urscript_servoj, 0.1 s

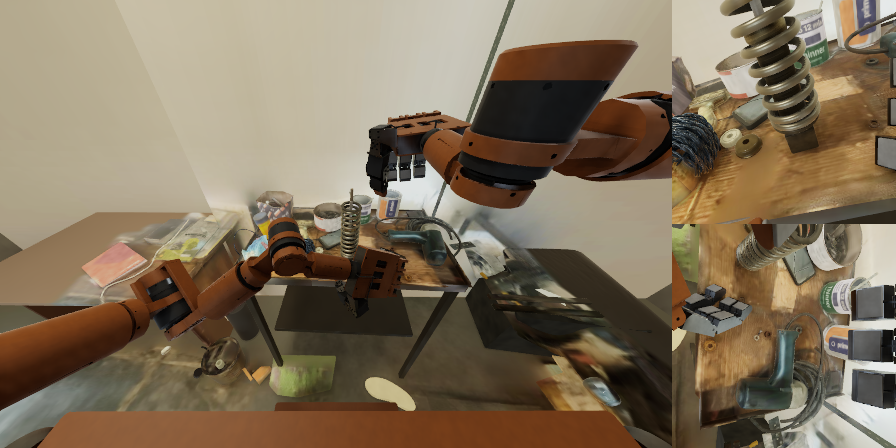R joints 37 83 4 -102 37 101 81, 524 -137 342, -6 4 -100, -56 83 7, 74, tips -132 -44 138, -175 -128 131, -153 -158 129, -129 -184 116. L joints -142 -97 -36 94 -41 -66 -118, 475 -45 65, 66 65 -39, 74 -66 14, 109, tips -133 43 140, -193 159 120, -179 198 111, -149 221 101. Torso joints 627. Base. Head 0 36. Camera 82 1 543, 81 0 -59, 0 -100 0
servoj([0.6498, 1.4433, 0.0686, -1.7810, 0.6438, 1.7599, 1.4189]) # right
rq_move(90) # right
set_thumb([-0.132, -0.044, 0.138]) # right
set_index([-0.175, -0.128, 0.131]) # right
set_middle([-0.153, -0.158, 0.129]) # right
set_ring([-0.129, -0.184, 0.116]) # right
servoj([-2.4823, -1.6855, -0.6341, 1.6427, -0.7161, -1.1569, -2.0614]) # left
rq_move(25) # left
set_thumb([-0.133, 0.043, 0.140]) # left
set_index([-0.193, 0.159, 0.120]) # left
set_middle([-0.179, 0.198, 0.111]) # left
set_ring([-0.149, 0.221, 0.101]) # left
set_torso([0.627])
set_base([0.000, 0.000, 0.0000])
set_head([-0.0003, 0.6289])

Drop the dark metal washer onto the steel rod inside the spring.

rq_move(92) # right
set_middle([-0.154, -0.158, 0.128]) # right
set_ring([-0.128, -0.183, 0.116]) # right
servoj([-2.4785, -1.6814, -0.6339, 1.6500, -0.7237, -1.1575, -2.0610]) # left
set_thumb([-0.134, 0.044, 0.139]) # left
set_index([-0.192, 0.159, 0.120]) # left
set_middle([-0.179, 0.198, 0.112]) # left
set_ring([-0.148, 0.221, 0.101]) # left
set_base([0.000, 0.000, -0.0003])
set_head([0.0000, 0.6277])
